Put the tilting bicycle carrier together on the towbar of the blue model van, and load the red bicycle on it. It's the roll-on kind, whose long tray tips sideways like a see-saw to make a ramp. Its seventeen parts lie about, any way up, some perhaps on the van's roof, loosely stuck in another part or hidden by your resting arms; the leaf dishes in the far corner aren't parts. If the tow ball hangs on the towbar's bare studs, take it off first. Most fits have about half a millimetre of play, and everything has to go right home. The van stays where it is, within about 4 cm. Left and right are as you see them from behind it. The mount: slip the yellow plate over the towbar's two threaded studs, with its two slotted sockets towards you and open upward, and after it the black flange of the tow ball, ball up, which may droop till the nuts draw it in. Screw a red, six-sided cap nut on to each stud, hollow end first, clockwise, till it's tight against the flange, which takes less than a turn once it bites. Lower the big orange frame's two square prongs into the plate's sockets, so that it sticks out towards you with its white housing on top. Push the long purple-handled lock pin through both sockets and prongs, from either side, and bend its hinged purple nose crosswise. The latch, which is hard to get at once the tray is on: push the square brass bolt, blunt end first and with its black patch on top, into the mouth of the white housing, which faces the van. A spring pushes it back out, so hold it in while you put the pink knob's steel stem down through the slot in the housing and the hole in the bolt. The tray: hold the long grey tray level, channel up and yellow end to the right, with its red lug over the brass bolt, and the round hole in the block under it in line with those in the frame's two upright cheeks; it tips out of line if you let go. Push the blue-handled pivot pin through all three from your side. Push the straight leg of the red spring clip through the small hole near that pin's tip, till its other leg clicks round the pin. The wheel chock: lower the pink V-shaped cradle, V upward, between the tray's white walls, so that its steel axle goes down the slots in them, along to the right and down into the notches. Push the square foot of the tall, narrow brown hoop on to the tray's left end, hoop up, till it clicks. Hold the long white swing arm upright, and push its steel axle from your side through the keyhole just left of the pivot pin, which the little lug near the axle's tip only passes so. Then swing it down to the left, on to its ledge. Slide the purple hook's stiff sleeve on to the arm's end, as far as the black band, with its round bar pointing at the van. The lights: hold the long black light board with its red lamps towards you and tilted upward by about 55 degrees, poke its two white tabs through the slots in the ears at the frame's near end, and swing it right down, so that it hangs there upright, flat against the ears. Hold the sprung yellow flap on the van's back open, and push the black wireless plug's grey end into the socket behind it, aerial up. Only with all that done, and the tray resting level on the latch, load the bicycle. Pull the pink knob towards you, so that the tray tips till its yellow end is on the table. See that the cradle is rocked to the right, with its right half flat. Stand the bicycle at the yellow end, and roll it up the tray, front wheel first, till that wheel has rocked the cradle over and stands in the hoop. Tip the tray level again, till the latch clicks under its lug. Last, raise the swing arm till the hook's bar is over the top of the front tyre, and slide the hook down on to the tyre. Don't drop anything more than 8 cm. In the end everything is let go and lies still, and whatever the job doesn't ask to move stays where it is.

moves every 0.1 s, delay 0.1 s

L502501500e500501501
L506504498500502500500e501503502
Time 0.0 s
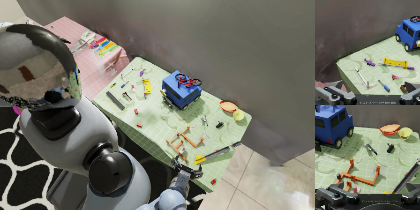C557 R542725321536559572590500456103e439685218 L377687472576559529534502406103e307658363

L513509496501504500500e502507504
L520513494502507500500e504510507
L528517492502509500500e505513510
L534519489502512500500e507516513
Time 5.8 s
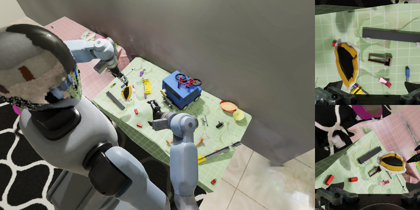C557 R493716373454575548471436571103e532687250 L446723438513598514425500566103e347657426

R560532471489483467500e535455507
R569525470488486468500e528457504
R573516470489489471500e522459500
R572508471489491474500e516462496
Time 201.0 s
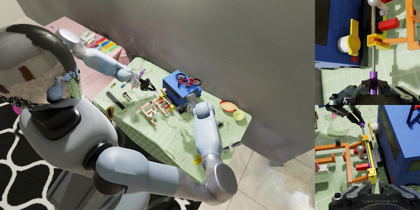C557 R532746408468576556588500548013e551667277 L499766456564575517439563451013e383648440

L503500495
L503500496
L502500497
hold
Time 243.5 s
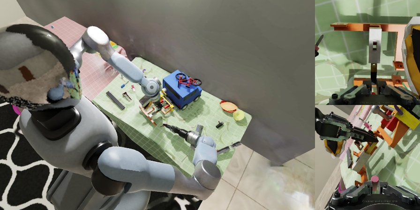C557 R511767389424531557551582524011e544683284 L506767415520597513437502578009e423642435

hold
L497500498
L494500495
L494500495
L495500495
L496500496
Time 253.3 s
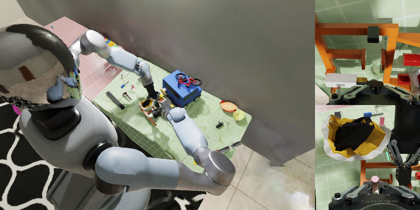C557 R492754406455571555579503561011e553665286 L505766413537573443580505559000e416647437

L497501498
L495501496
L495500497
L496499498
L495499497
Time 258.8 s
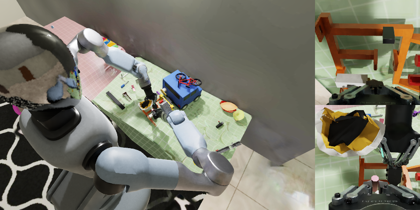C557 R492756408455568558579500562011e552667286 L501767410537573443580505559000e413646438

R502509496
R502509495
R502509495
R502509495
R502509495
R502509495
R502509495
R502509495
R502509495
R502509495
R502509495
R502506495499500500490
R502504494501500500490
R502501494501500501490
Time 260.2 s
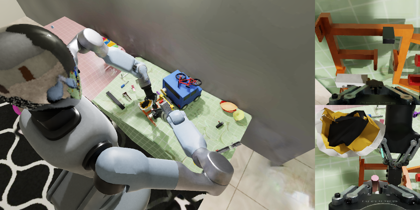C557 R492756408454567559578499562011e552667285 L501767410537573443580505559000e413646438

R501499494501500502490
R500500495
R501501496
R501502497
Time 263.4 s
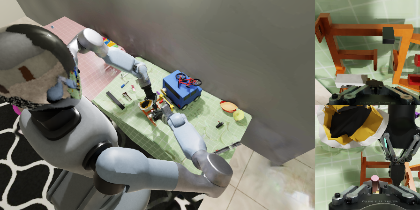C557 R491759407452565559578500562011e551669285 L501767410537573443580505559000e413646438

R503506500501501500490
R504507500
R503506500
R503504500
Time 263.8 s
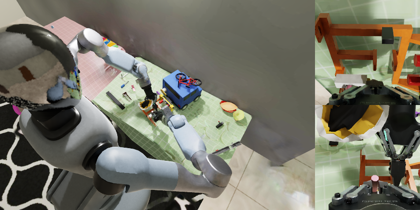C557 R491761407453564560578500562011e551670285 L501767411537574443580505559000e413646438

R503502500
R503502500
R503502500
R503502500
R503502500
R503502500
R503502500
R503502500
R503502500
R503502500
R503502500
R503502500
R503502500500500499514
R503502500500500499512
R502501500500500500509
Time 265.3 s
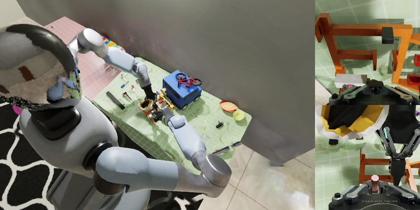C557 R493762406454565560579499562020e551670285 L501767410537573443580505559000e413646438

R497496502
R497497502
R497497501
R497497501
R497497501
R497498501
R498498501
R498498500
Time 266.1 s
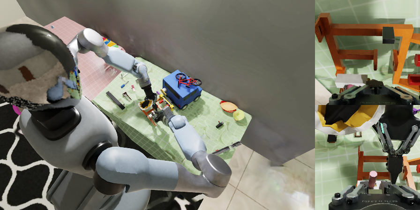C557 R493762406453565560579500562022e551670285 L501767410537573443580505559000e413646438

hold
hold
L502501502
L504501503
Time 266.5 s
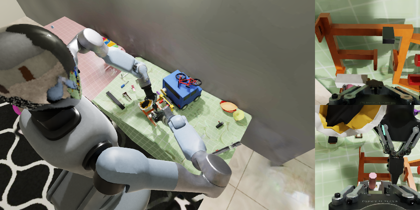C557 R492762406453565560578500562022e551670285 L501767411537574443580505559000e413646438

L504500502
L506499503501500499500
L507499504
L506499504
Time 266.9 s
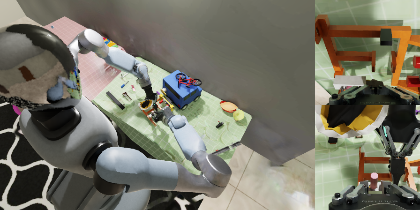C557 R492762406453565560578500562022e551670285 L502767411537574444581505559000e414646438

L504499502
L503499501
L503498501
L503498501
L503498501
L503498501
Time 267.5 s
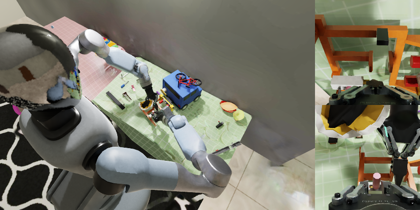C557 R492762406453565560578500562022e551670285 L503767411537574444581505559000e414647437

L502499502
L501499502
hold
hold
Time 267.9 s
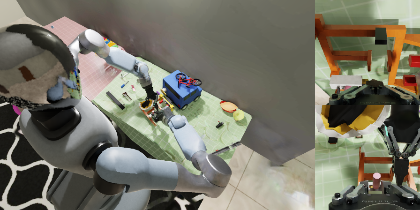C557 R492762406453565560578500562022e551669284 L503767412537574444581505559000e414646437

hold
R504494495500500500523 L501492501
R508488490500500500523 L501484501
R509485489500500500516 L502480502
R507484489 L501481501
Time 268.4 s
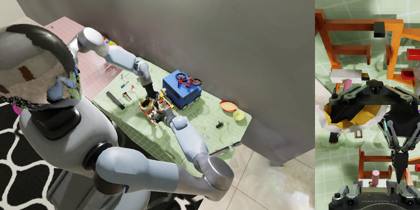C557 R495758403453565560579500562043e552667279 L504762412537574444581504559000e412644438

R513483485501507500500 L497488503495493501500
R520481482501515499500 L492496506491487502500
R520486477500517500500 L486502508489485502500
R518489477501516500500 L487502505488486502500
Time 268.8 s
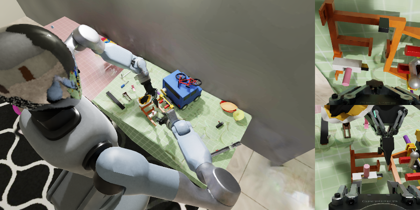C557 R504751396466565568589498546044e552662268 L502758414545568442571512570000e407643439

R510496485501509500500 L491503503493492502500
R510497485500509500500 L492502503494492502500
R522496482501515500500 L492500505491487502500
R514499484500510500500 L491503504494491501500
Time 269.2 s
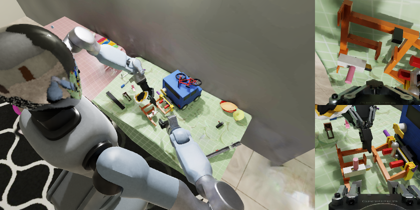C557 R513750389481564574596497528044e550659257 L499758416553562442558523578000e400646440

R511499485500509500500 L491503503493492501500
R521498482501514500500 L492500504490488501500
R514501485500510500500 L490504505494491502500
R512500486500510500500 L491504503493491502500
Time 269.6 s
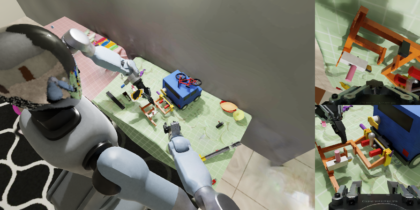C557 R520750383492564576599496513044e547657249 L496759418560557443548532582000e393649440

R522499482501515500500 L492500504490488502500
R514501485500509500500 L489504504494492502500
R513501486500509500500 L491503503493492502500
R523501482501515499500 L492500505490487502500
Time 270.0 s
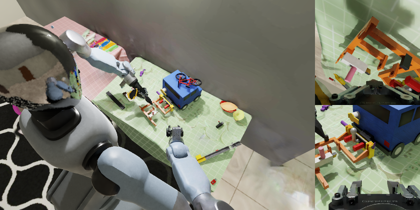C557 R528749377506563577600496495044e546655244 L494758420567551446535542584000e388651440

R514503485500510500500 L490504504493491502500
R512503486500509500500 L491504502493492501500
R523502481501515500500 L492500504490488501500
R514503485500510500500 L489504503493492502500
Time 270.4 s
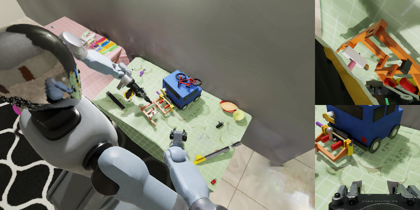C557 R538750370522562575597495475044e544654241 L491758422574546451521553582000e382653439

R513503486500509500500 L490504502493492502500
R522503481500515500500 L492501505490488501500
R515504486500510500500 L490504503493492502500
R513503488500509500500 L490504502493492502500
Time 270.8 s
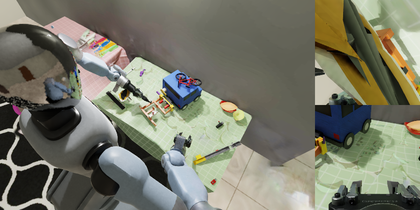C557 R544751364534562571592495461044e543653240 L487759424579543456510562578000e376655438

R524504481500515499500 L492501506490487501500
R515503487501510499500 L490504503493492502500
R514504488501509500500 L490504501493492502500
R524506482500515500500 L492501505490488502500
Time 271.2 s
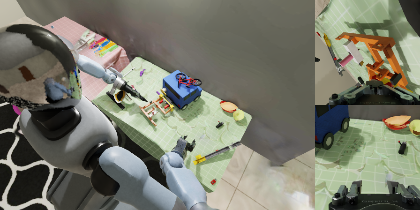C557 R552752358546561564584494445044e543654239 L486758427585538464498571571000e371656436

R517505487500510499500 L490504502493492502500
R516505489501509499500 L491503502493492501500e486505495
R525507482500515499500 L491501506490488501500
R517505487500510500500 L490504502493492502500
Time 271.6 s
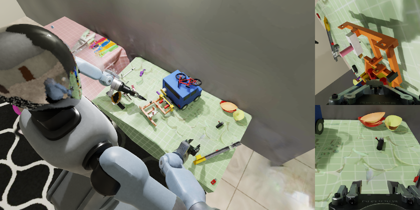C557 R561754351559561554571494430044e543656240 L482758429589536472487579560000e366657435

R517505489501510500500e498509501 L492503501493492501500
R526508482500515499500 L491501505489488501500
R517507488500510499500 L490505502493492502500
R518508489500510499500 L491504502493492502500
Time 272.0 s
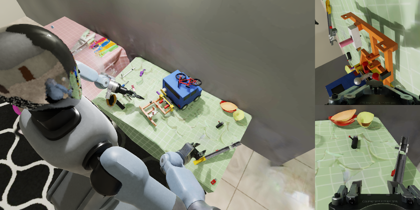C557 R569756345567560543558494419044e543660242 L479759431592534481478585547000e361658433

R526511484501515499500 L491501506489488501500
R519508490501510499500 L490503502493493501500
R518512492500511499500 L491504501493493501500
R524519489500516500500 L491502505489488501500
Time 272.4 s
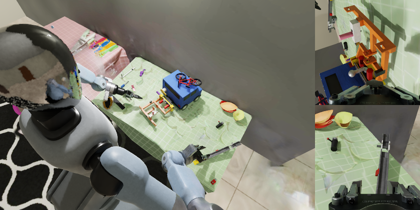C557 R578761340575559530541494409044e543664245 L476759434594533491472590532000e357658431

R516513494500510500500 L486504505487486502500
R508504497500503499500 L487504504488487502500
L488503504488487501500
L488503504488486501500
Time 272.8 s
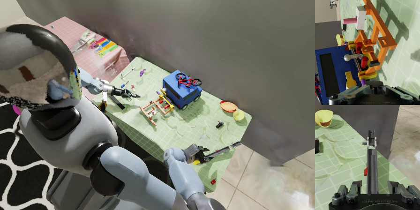C557 R581763339577559525536494407044e543667248 L472760437594534502466593512000e353657429

L487504504488486501500
L488503504487487501500
L488503505487487501500
L488502505488487500500
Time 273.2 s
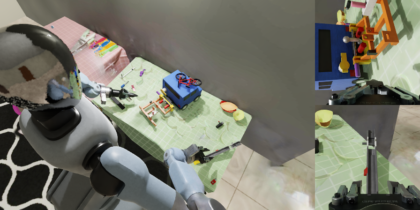C557 R581763339577559526536494407044e543668248 L467760441592536516466593487000e350657427

L488503504488487500500
L488504504488486501500
L488503504488486501500
L488502504487487500500
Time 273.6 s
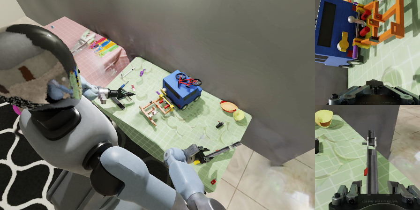C557 R581763339577559526536494407044e543668248 L463761444587540528471589464000e347656426

L488503505488487500500
L489503505488487500500
L489503504488487500500e490499494
L488502505488486500500e490499494
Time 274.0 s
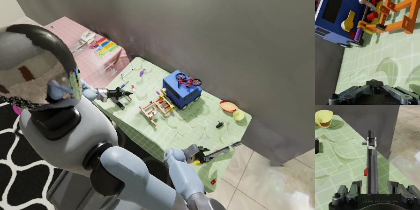C557 R581763339577559526536494407044e543668248 L458762448580546538481580444000e344655424

L488503504488486500500
L489502504488487499500
L489502505488486499500
L489502505488486499500
